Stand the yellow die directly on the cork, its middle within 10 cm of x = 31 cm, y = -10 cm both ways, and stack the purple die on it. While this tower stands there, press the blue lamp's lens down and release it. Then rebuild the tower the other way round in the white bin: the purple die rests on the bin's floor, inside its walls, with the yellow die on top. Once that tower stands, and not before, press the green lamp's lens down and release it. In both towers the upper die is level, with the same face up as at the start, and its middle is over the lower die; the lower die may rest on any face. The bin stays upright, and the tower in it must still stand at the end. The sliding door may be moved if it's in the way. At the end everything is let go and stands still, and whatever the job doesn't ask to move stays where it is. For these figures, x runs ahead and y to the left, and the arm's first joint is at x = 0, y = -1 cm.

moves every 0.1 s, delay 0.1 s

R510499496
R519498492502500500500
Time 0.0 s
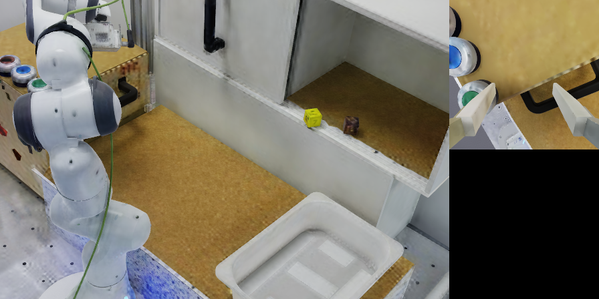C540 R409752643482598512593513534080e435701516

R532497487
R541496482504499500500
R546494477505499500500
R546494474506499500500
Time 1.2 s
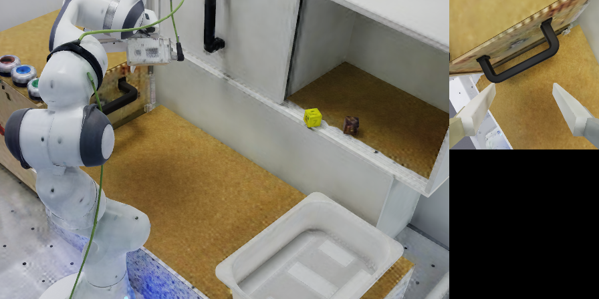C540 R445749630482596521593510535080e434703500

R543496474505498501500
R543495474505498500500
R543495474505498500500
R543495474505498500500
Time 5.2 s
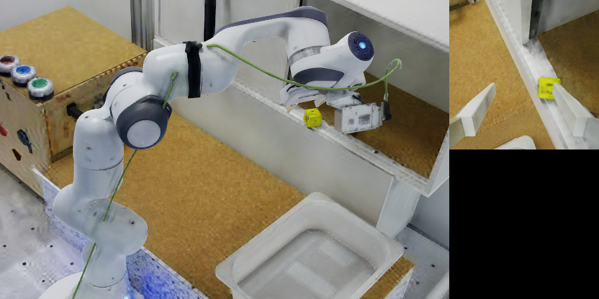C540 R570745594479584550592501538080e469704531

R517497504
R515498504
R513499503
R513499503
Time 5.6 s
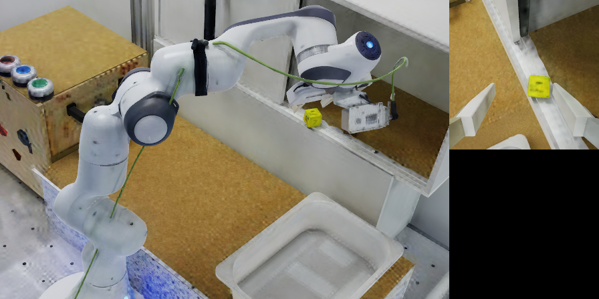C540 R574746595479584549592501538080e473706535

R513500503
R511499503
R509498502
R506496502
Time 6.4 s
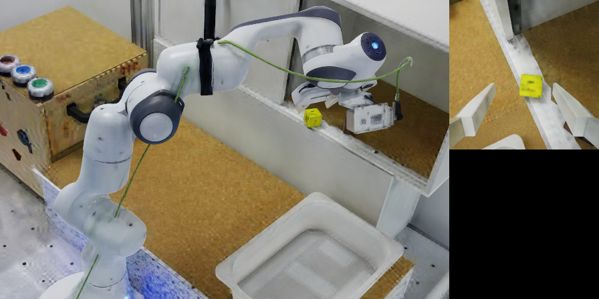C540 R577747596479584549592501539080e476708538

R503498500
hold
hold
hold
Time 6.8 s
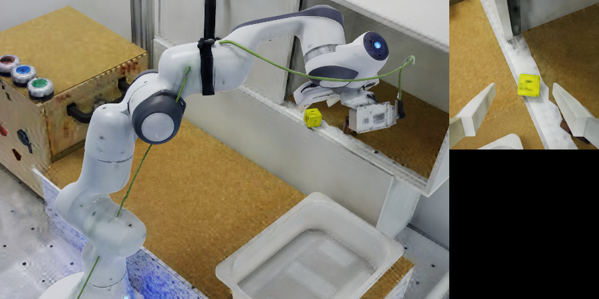C540 R578746596479584550592500540080e477709538

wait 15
R501506502
R504513505501501501500
R503520507
R503524509
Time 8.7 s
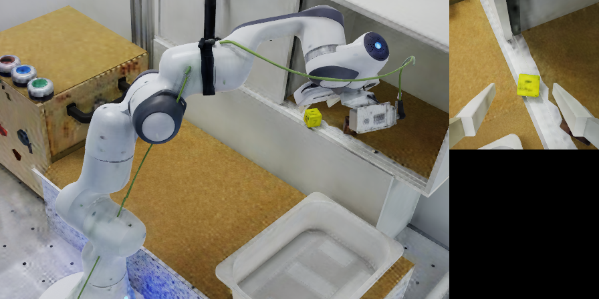C540 R578747596478584550592500540080e478709539

R504525509
R504523510
R503520510
R503518509
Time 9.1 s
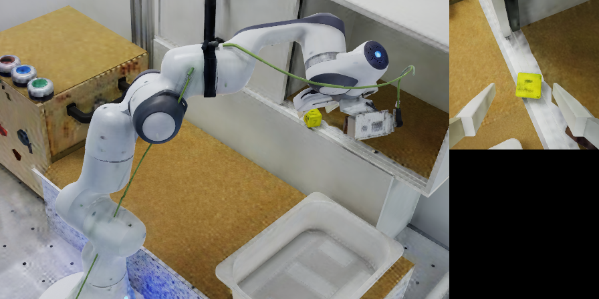C540 R578752597477583550592502539080e478709539

R503513508
R502512508
R502512508
R502513508
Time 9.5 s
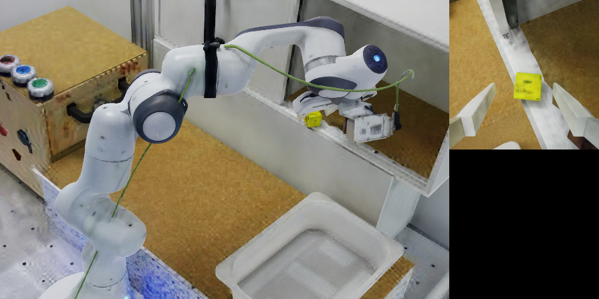C540 R578755598477583550592502539080e477709539

R501513508
R501511507
R501508506
R501506505
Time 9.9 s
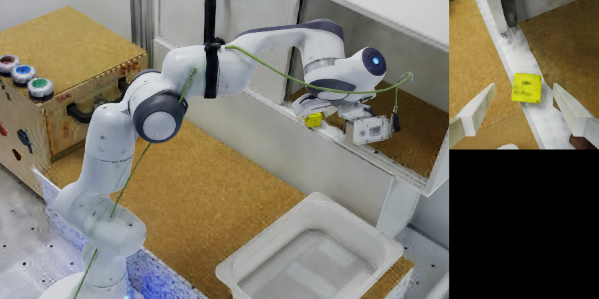C540 R578757599477583550592502539080e477709539

R502505505
R500504504
R499503502
hold
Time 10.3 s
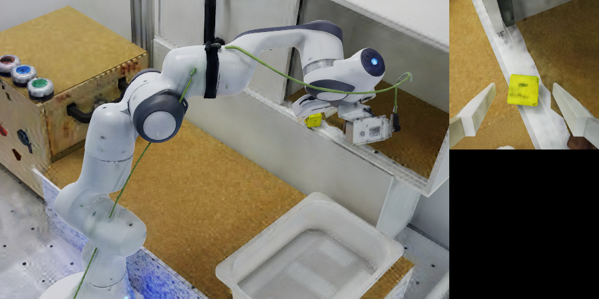C540 R579758600478584550592501539080e477709540

R499499499
R499498498
R499499498
hold
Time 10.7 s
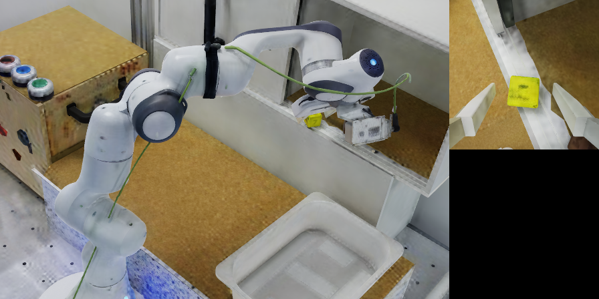C540 R578758600478583551592500539080e477708539

hold
hold
hold
hold
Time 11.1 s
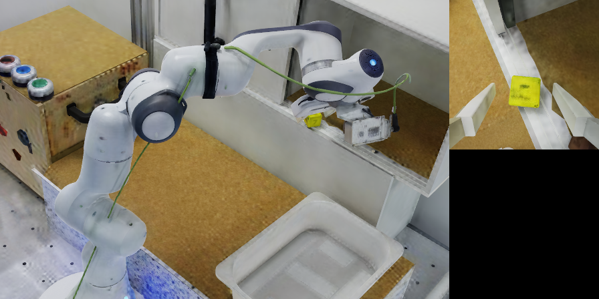C540 R578758600478583551592500539080e476708539

hold
hold
hold
R501499500500500500460
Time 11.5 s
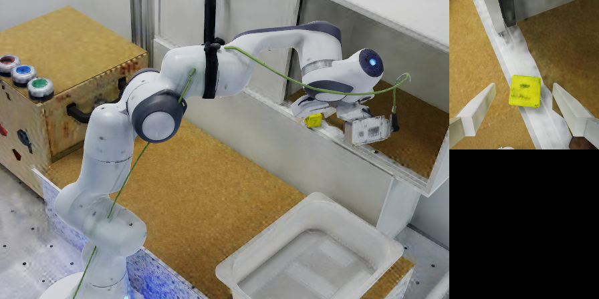C540 R578758600478584550592500539080e476708539

R501499500500500500460
R501499500500500500460
R501499500500500500460
R501499500500500500464
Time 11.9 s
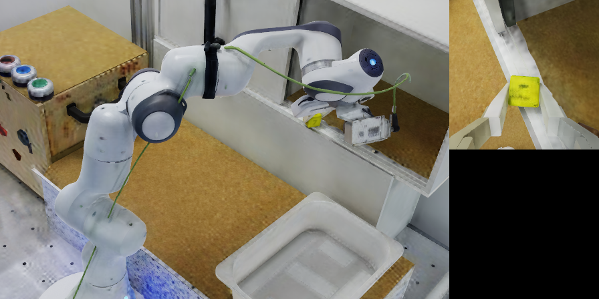C540 R578758600478584550592500539037e476708539

R501499500500500500464
R501499500500500500464
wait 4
R501493500
R500487500
R497483497
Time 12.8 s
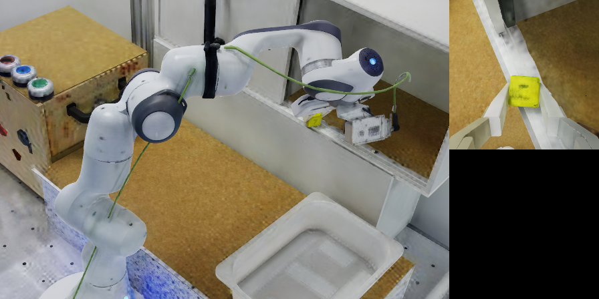C540 R578757600479584551592500539037e476708539

R494481494499499501490
R484484483499498502490
R475488474499497502490
R466494467499496503490
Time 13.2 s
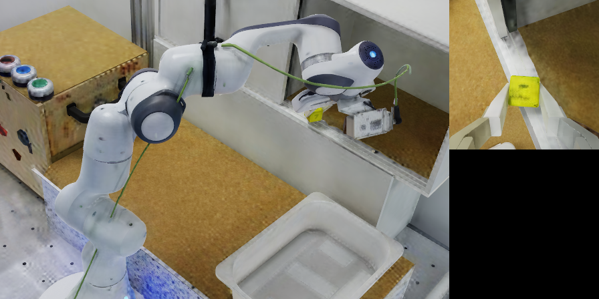C540 R578753598480584550591498541037e475708538

R458499465500494503490
R451506468501492503490
R447512472502491503490
R444518478503490503490
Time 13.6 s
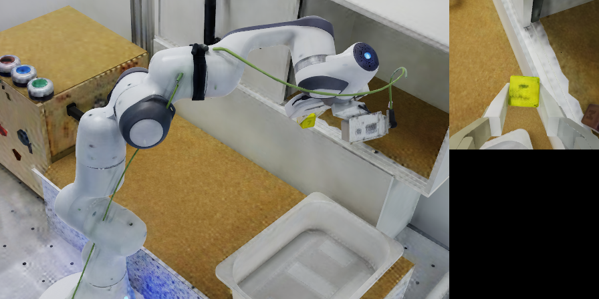C540 R570752588477585547590500544037e470704530

R445523483503489502490
R447527488503489501490
R448530491503489500490
R450532495502489500490
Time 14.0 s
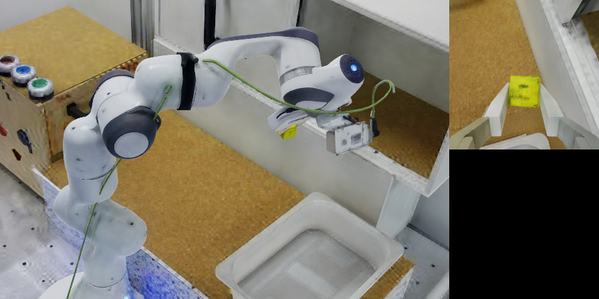C540 R557757582471585545585501553037e462702520

R451534497502489500490
R452535498502489500490
R454536499503489500490
R454536499503489500490
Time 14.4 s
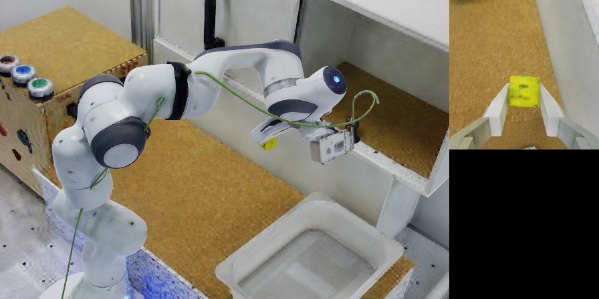C540 R545766581466584541579502562037e457701513

R455536498502489499490
R455535498502489499490
R455534498502489499490
R455534499502489499490
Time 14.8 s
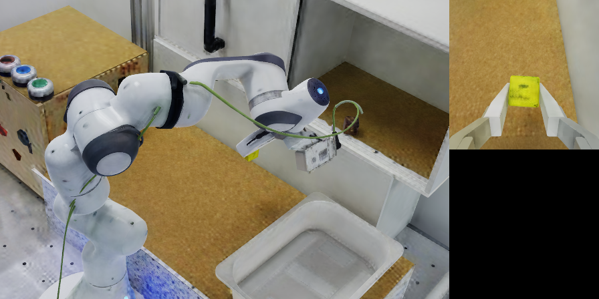C540 R533777581461584537571502571037e452701507

R456534498502489500490
R456535498502490500490
R457536498502490500490
R460538498502490499490
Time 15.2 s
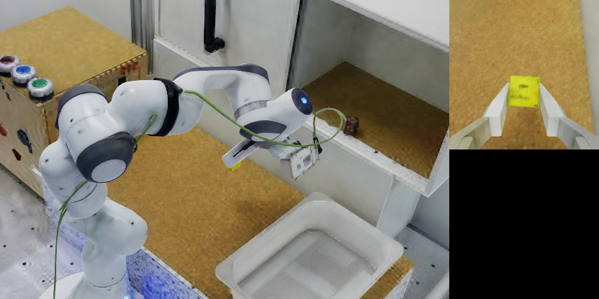C540 R522787581457584533563502578037e449702503

R462540498502491499490
R468543498502492499490
R473544498502494500490
R481533498502496500490
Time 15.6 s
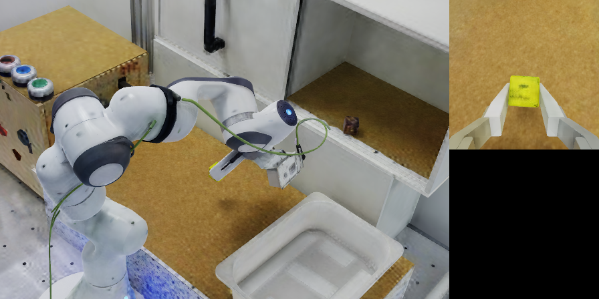C540 R514798581455584530556501583037e448702501

R486531498
R491528499
R494528500
R495522500
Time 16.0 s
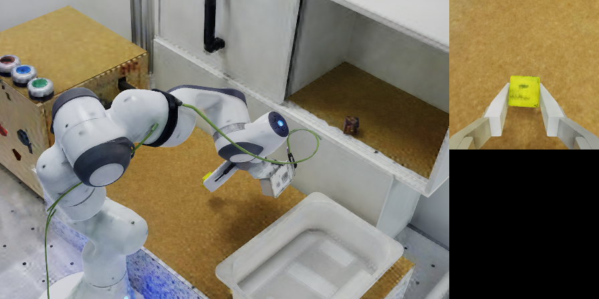C540 R511805581455584529555500584037e448702501

R496521501
R497519502
R498518503
R498516503
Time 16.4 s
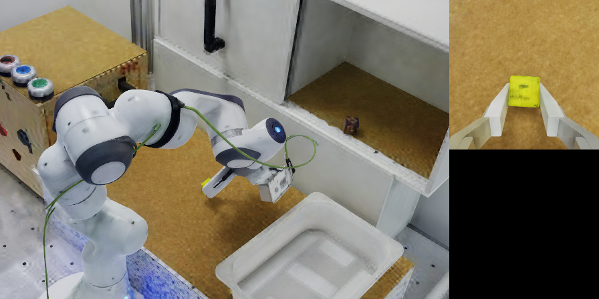C540 R511810580455585528554500584037e449702502

R497515504
R497515504
R497514504
R497513504
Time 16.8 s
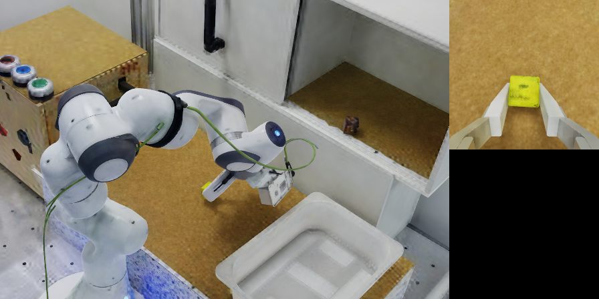C540 R511813580455585528554501584037e450702504

R497512504
R497510504
R496508504
R496506504
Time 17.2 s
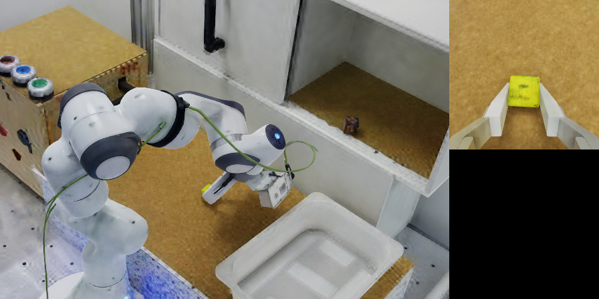C540 R511815580455585528554501584037e451701505

R496505504
R497505504
R497505504
R497505503
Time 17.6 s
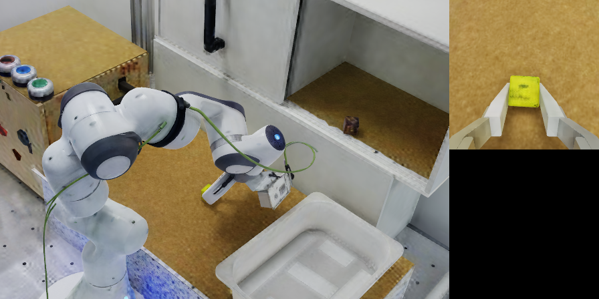C540 R510815580455584529554500584037e452701505

R498504502
R499502501
hold
hold
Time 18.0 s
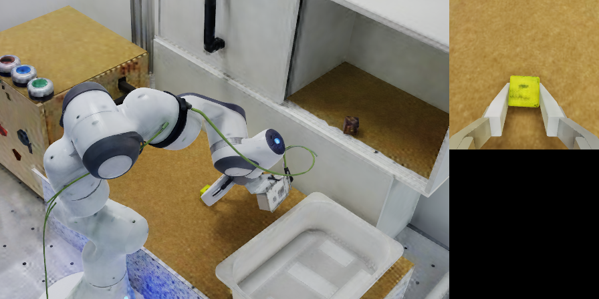C540 R510816581454583530555500584037e452701506

hold
R500499500500499500540
R500499500500499500540
R500499500499500500538
R500499500499500500518
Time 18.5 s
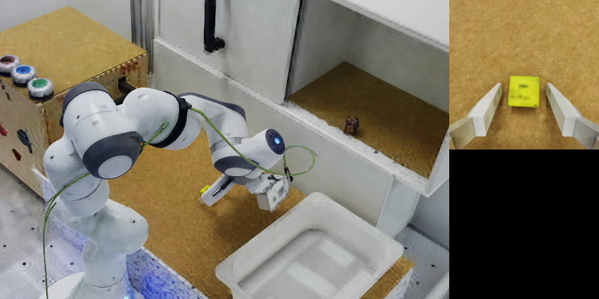C540 R510816581454583530554500584070e452701506

hold
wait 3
R502493499
R504487498
R506476496
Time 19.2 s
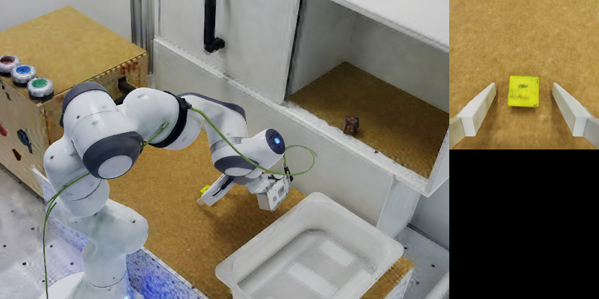C540 R510816581454583530554499584079e452701506

R507465493
R510457490499501500500
R513453487499503500500
R518453485498507499500
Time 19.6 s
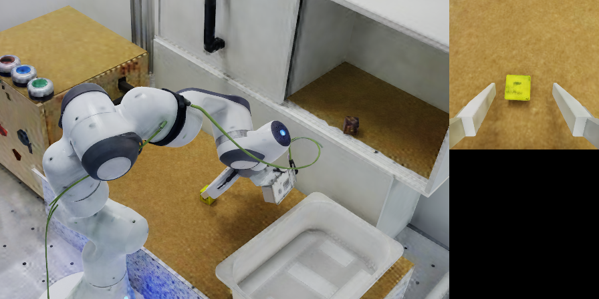C540 R514807581454583531555499584079e451702504

R522455484498509499500
R526459484497513499500
R529463484497515500500
R531468485496517500500
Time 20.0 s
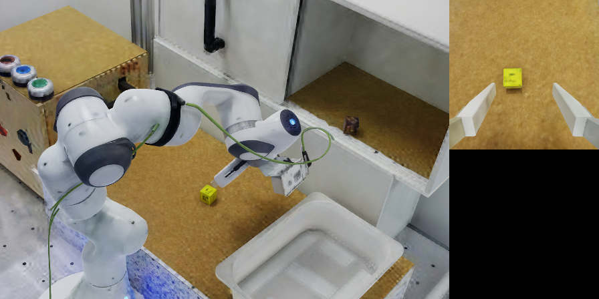C540 R521796580458584536562497578079e449702501

R533470485496518500500
R534471486496519501500
R535472487497519501500
R536472488497520501500
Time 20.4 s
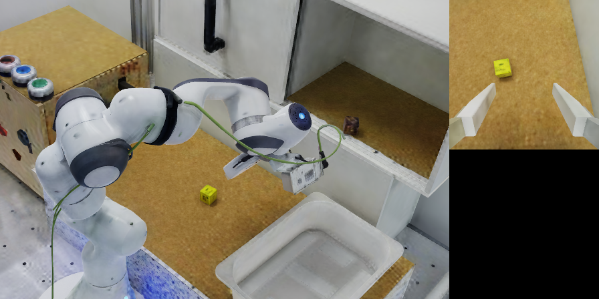C540 R533787577468585542576498564079e448702501

R537473489497520501500
R538474491497520501500
R540475492497521501500
R536479494498519502500
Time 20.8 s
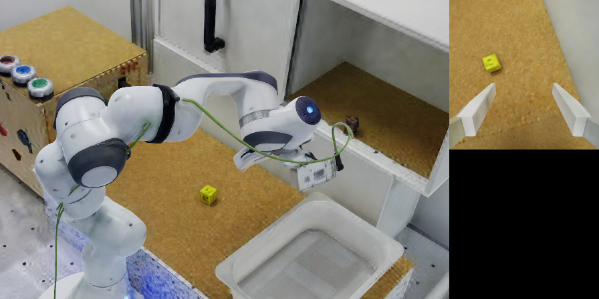C540 R542780575475586545586498551079e448702501

R533482495498517501500
R523490496499511501500
R515495497499507501500
R509499498499505501500
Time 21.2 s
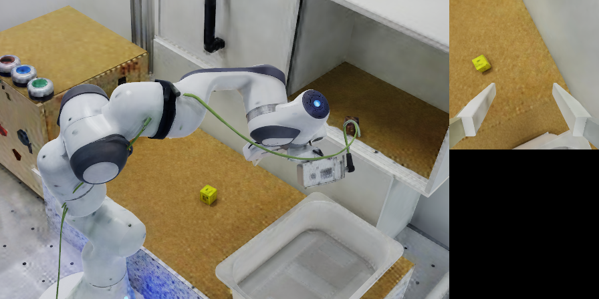C540 R549774573481587547592499539079e449702503

R506501498500504501500
R505500498500503501500
R504500498500503501500
R504500498
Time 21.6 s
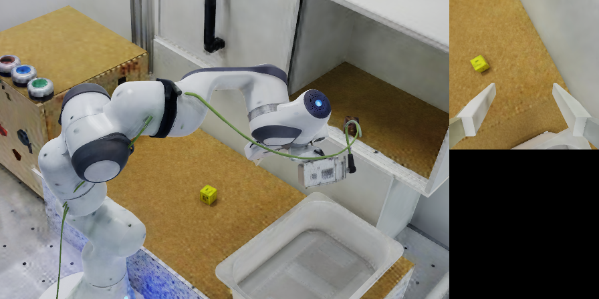C540 R550774573482587547593499537079e450702504

R503500498
hold
hold
hold
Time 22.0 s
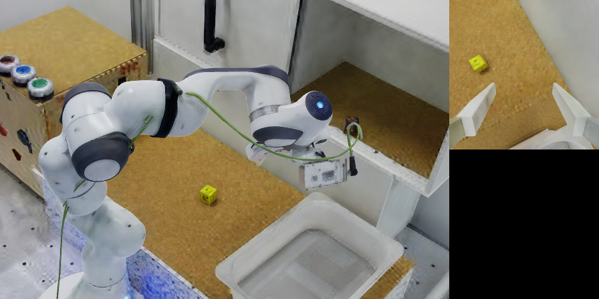C540 R551774573482586547593500536079e450701505

hold
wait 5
R507494499500504500500
R515489498499508500500
R526482496499513500500
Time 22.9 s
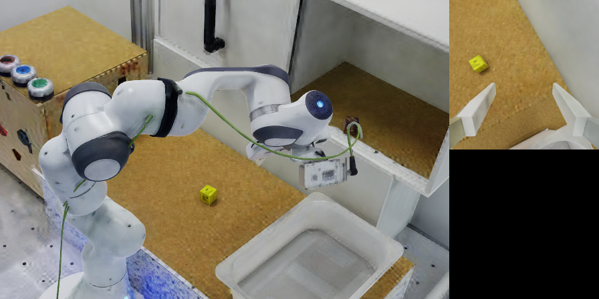C540 R552773573483587547594500533079e450701505

R535477496499516499500
R540475496498518499500
R542475496498519499500
R543476496498519500500
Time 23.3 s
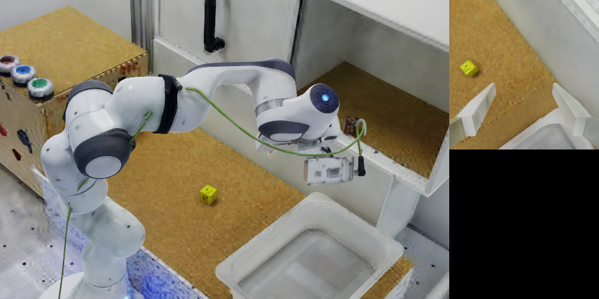C540 R562766571492587549599500517079e452701507

R543477496498519500500
R544477497497519500500
R545478497497519500500
R546479500497519500500
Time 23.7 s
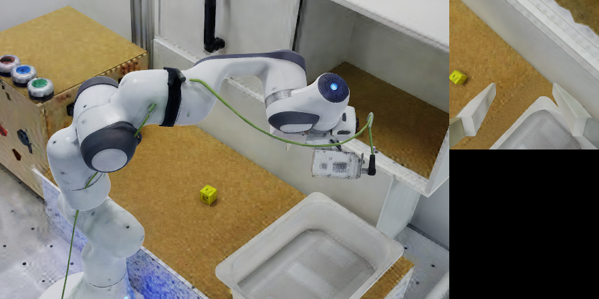C540 R573758570501588548600500497079e456701512

R547480502498519500500
R549483505498517500500
R550485508498516500500
R549491514497513500500
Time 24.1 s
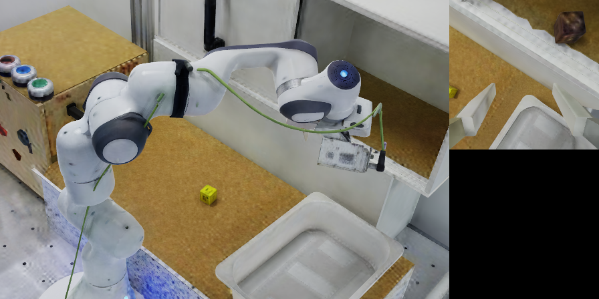C540 R585753571509588546598501480079e462702519

R548495519497510500500
R543503526497506500500
R538507529498504500500
R527507521
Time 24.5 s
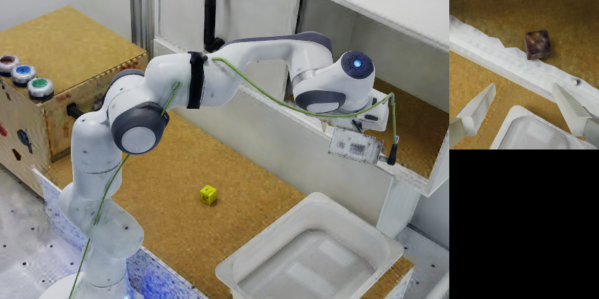C540 R595752577513588545596500472079e469704527

R521507520
R515505517
R512502517
R509500512
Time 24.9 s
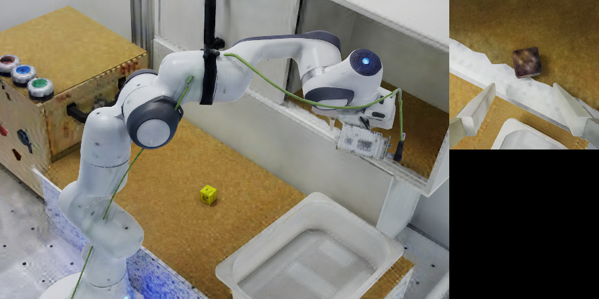C540 R601756584512589544596501471079e475706533

R508499510
R507499509
R507499509
R506499507
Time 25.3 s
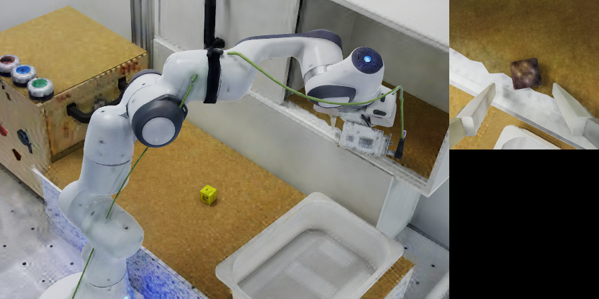C540 R602757588512589544596501471079e477708536

R506499507
R506499507
R506498506
R506498506
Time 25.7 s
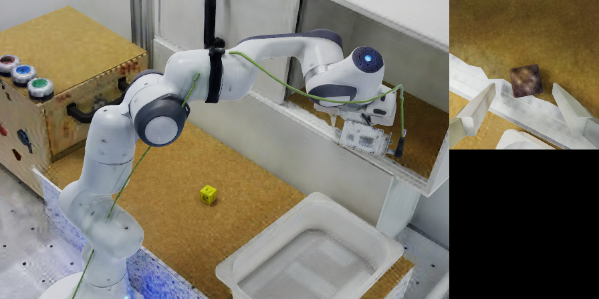C540 R603758590512589544596501472079e478709537

R506498506
R506497504
R505497503
R505496501
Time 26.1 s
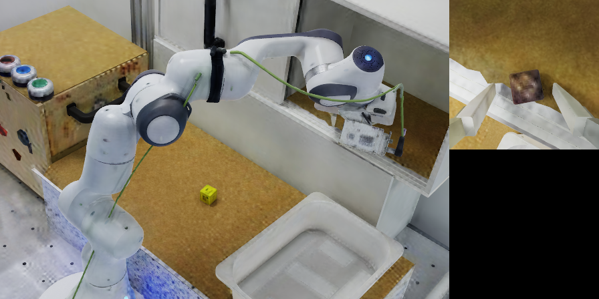C540 R603759591512589544596501472079e479709538

R504496500
R504495500
R504495500
R503496500
R502498500
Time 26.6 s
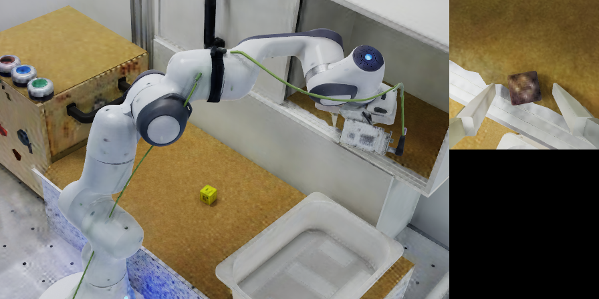C540 R604758591513589544596501471079e479709538

hold
hold
hold
R500500500499499500460
